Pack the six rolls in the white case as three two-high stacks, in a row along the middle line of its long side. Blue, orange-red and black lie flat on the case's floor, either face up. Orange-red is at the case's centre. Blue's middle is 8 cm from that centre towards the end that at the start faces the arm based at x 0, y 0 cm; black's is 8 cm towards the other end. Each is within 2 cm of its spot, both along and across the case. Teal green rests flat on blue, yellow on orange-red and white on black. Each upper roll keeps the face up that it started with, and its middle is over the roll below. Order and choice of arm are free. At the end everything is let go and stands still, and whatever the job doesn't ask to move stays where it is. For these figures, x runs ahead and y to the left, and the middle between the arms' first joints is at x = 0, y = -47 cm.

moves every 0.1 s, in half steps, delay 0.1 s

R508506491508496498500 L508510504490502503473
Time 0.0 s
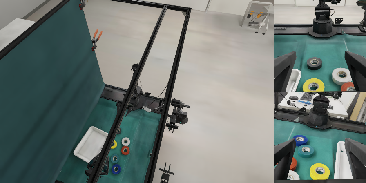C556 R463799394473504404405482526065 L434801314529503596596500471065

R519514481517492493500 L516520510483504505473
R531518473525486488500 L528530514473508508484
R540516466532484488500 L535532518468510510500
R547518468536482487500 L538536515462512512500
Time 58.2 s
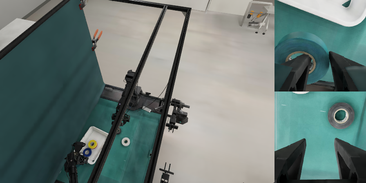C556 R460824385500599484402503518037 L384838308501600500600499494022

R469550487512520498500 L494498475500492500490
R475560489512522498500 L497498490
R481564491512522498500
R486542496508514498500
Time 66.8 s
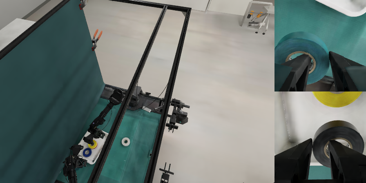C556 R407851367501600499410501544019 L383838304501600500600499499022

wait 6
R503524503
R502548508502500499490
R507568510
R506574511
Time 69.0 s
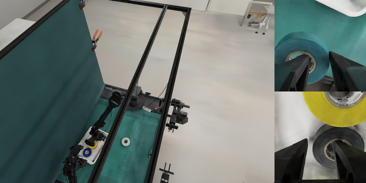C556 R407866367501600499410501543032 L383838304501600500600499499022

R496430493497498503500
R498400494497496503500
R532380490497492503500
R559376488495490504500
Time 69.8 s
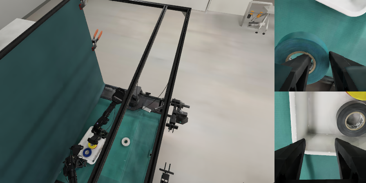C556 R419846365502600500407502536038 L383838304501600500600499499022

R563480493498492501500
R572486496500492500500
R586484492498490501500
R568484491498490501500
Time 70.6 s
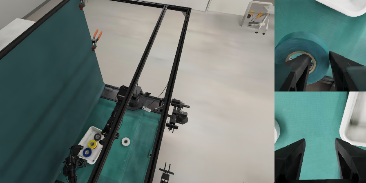C556 R441845362502600501404502527039 L383838304501600500600499499022

R571488492498490501500
R572490494498492501500
R584488492498490501500
R567490493498492501500
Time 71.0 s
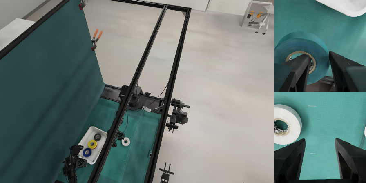C556 R453845360502600501403502523039 L383838304501600500600499499022

R567492493498492501500
R573492493498494501500
R578496494498494501500
R568494495498492501500
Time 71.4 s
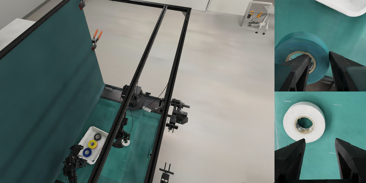C556 R464845359502600501402502519039 L383838304501600500600499499022

R554504498498494501500
R541510497
R535514499498496501500
R532512500
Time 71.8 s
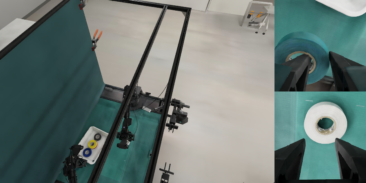C556 R472847357502600500401502516039 L383838304501600500600499499022

R522518503
R512522505
R509524508
R508528506
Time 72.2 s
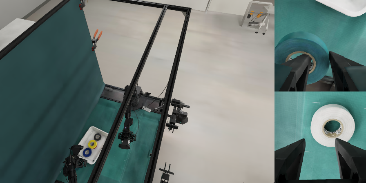C556 R475848357502600499401502514039 L383838304501600500600499499022

R508528506
R508528506
R509526508
R511522507
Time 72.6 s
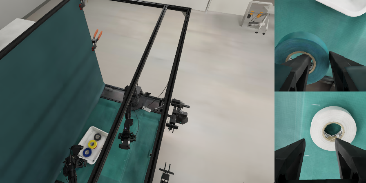C556 R475851357501600498401502514039 L383838304501600500600499499022

R508514506
R509514508
R507512508
R508510506
R508510506
R508508506
R506510506
R508510506
R507512508
R506510506
R508510506
R509508508
R510510505
R515530508506500500500
R518548511506500500500
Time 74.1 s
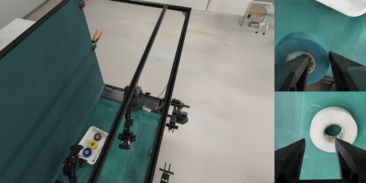C556 R475853357502600499401502514039 L383838304501600500600499499022

R520562510506498500500
R516566510506498500500
R511554507
R509546508
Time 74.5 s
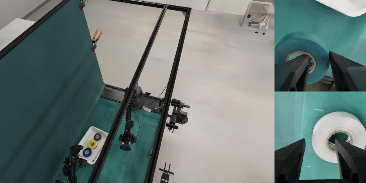C556 R476861357502600500401502514039 L383838304501600500600499499022

R509534510
R509526508
R509518508503500501461
R507514510504500501461
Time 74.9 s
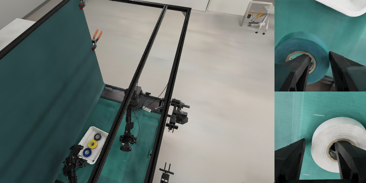C556 R476865357502600500401501514032 L383838304501600500600499499022

R509510508504498501475
R511510509504498499476
R508492506502500499476
R509472501500498500476
R508436499498502501490
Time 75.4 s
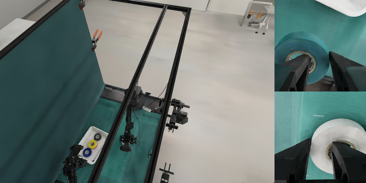C556 R476865358502600502401501515025 L383838304501600500600499499022

R506404498
R477384501496506501490
R449384510498510501490
R421418517498512501490
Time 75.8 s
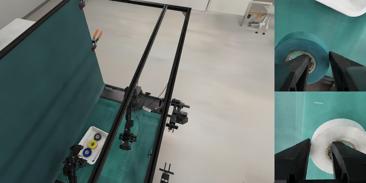C556 R475853358502600503401502516025 L383838304501600500600499499022

R411446518496512501490
R411466518496512501490
R444472509496508501490
R448476508496506501490
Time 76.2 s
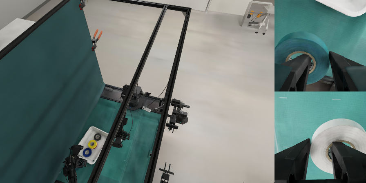C556 R460846361503600503403502524025 L383838304501600500600499499022

R442478508496506501490
R423480514496510501490
R440484511496510501490
R440488511499508503490
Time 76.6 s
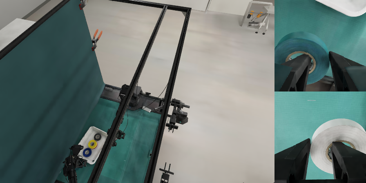C556 R450845363503600502404502529025 L383838304501600500600499499022

R438490509498506501490
R424494512498508501490
R441500512500510500490
R440500511500510500490
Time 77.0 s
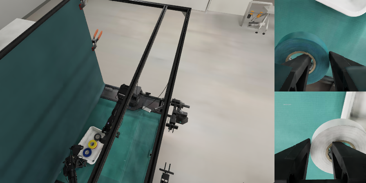C556 R438843365502600501406502533025 L383838304501600500600499499022

R437502512500506500490
R425502513500508500490
R439502513503508501490
R440502511501508502490
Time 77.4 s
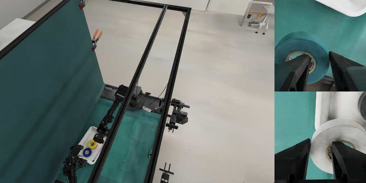C556 R427843368502600501407502538025 L383838304501600500600499499022

R436504510500506500490
R430504510500506500490
R441504512500506500490
R454512508500504500490
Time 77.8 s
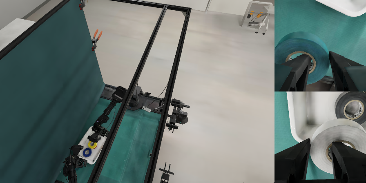C556 R416844370502600501409502541025 L383838304501600500600499499022

R464518505500504500490
R470522503
R475516502
R487514500
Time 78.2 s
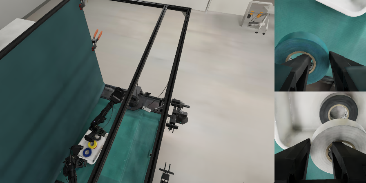C556 R410848371503600501410502543025 L383838304501600500600499499022

R494514495
R500516494
R504520499
R503522503
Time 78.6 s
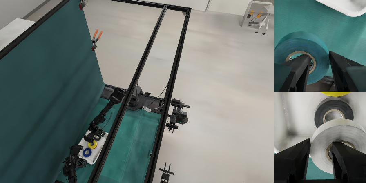C556 R408850370502600500410502544025 L383838304501600500600499499022

R507526502
R505520503
R505512503
R505510503
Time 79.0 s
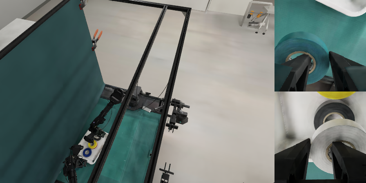C556 R408852370502600500410502544025 L383838304501600500600499499022

R507508502
R505506503
R506508505
R507506502
R505504503
R507506502
R505504503
R503504503
R505504503
R504504501
R505504503
R507504502
R505504503
R506504505
R503506503
R505502503
R506504505
R505504503
R506504505
R504504501
R505506503
R505504503
R505504503
R508518498
R515534493500500500490
R515544493
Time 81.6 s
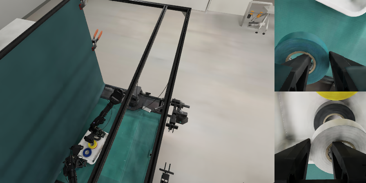C556 R408854370502600500410502544025 L383838304501600500600499499022

R515546493
R514542491
R509536489
R508528493
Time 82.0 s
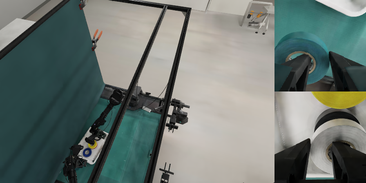C556 R408861369501600499410502544025 L383838304501600500600499499022

R510518491
R508508491
R508506491
R509508495500500500514
R508508493500500500512
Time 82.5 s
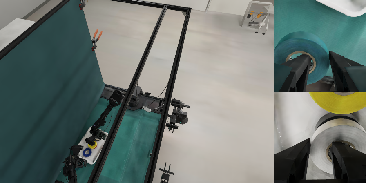C556 R408863369502600500410502544025 L383838304501600500600499499022

R508508493500498500510
R511506494
R508486491500498500500
R505466490499500503500
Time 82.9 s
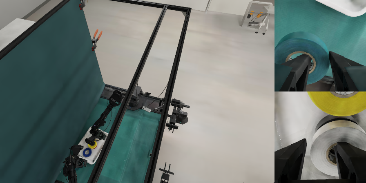C556 R408863369501600499410502544036 L383838304501600500600499499022

R505434490
R505402490
R507370496498500501500
R509354501
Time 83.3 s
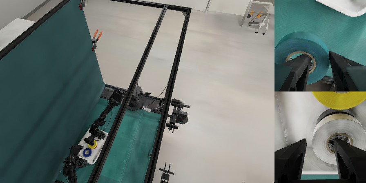C556 R408856368503600501410502544036 L383838304501600500600499499022

R513388508
R512424513
R511456513497498503500
R511470515
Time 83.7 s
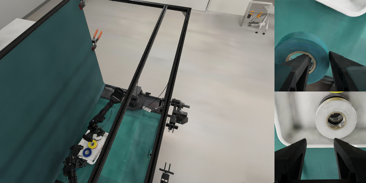C556 R409841370503600501410502544036 L383838304501600500600499499022

R510476518
R510476518
R507476521
R505478515
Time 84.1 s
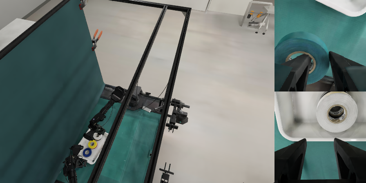C556 R411839372503600501410502543036 L383838304501600500600499499022

R503482510
R504484505
R504484505
R501486504
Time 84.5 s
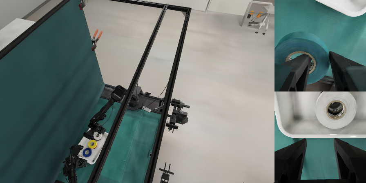C556 R411838373502600501410502544036 L383838304501600500600499499022

R501492502
hold
hold
hold
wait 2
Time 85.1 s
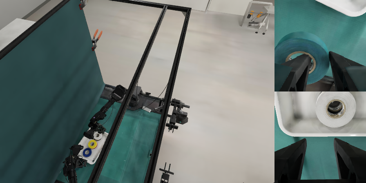C556 R411837373502600500410502543036 L383838304501600500600499499022

hold
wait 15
R512500513 L504500518501504502490
R523502526 L507502536500510500490
R537500543 L511498562503520501490
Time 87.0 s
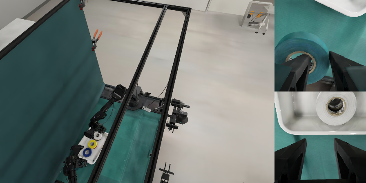C556 R412837375502600500410502543036 L383838305501600499600499498022

R547498554 L513496574503526501490
R533498538 L509494554503520501490
R530502536 L510496558503524501490
R532504540 L507498569503530501490
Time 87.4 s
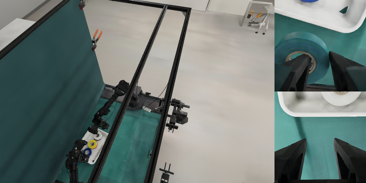C556 R419836383502600500410502544036 L385839315501600499599499485022

R522504531 L513510582504536501490
R511506513 L515520579504534501490
R501508504 L511516560504526501490
R502506499 L504520541504518501490
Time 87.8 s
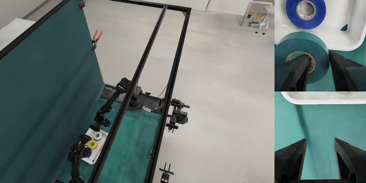C556 R422836387501600499410502544036 L387842326500600500594500466022

R500506500 L504526526504514501490
R501504497 L502528520504512501490
R499504498 L501520510502508499490
R500506500 L503518503
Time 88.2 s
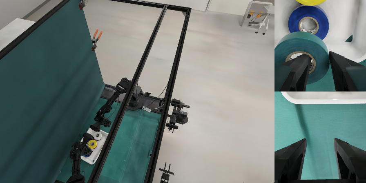C556 R422836387501600499410502544036 L387846331500600501591501458022

R500504500 L504518499
R500504500 L503518497
R501504497 L502518499
R500506500 L502518499
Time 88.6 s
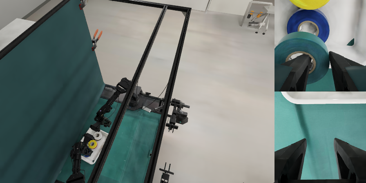C556 R422836387501600499410502544036 L388849331500600501590500457022

R502504499 L503518497
R500506500 L503514497
R500502500 L503508497
L501504497
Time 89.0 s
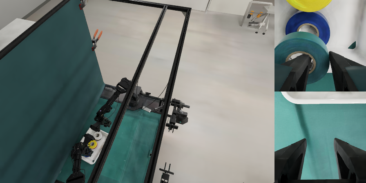C556 R422836387502600500410502544036 L387852331500600501590500457022

hold
hold
L501498496
R501502497
R501506497
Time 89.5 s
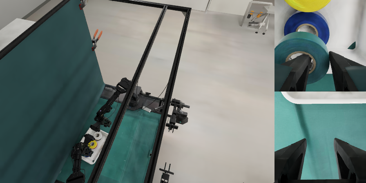C556 R422836388502600500410502544036 L388853331500600501590500457022

R500504500 L503496501
R500504500
hold
R501504497 L500496500
R502504499 L498496501
R501504497 L501496502
R499504498
R499504498 L502514499
R501504497 L505530503
R499504498 L505542503
R499506498 L504550501
L506542505
